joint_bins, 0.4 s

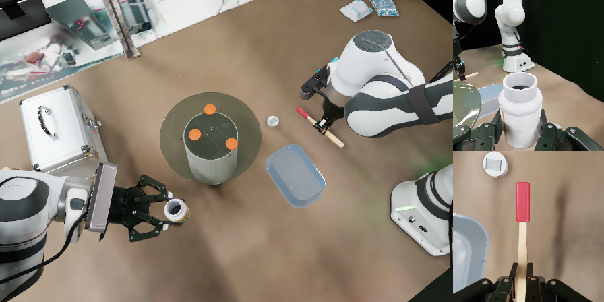R joints -1 -13 26 -162 11 147 1, 323 -391 96, -5 -2 -100, 22 -97 0, 13. L joints -17 3 -12 -138 -73 102 140, 276 106 253, -52 -79 -33, -83 56 -2, 45. Camera 115 84 880, 34 -21 -92, -50 -86 1

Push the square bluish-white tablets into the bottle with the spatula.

117 153 125 120 104 161 134 0 128 128 128 128 128 128 128 16
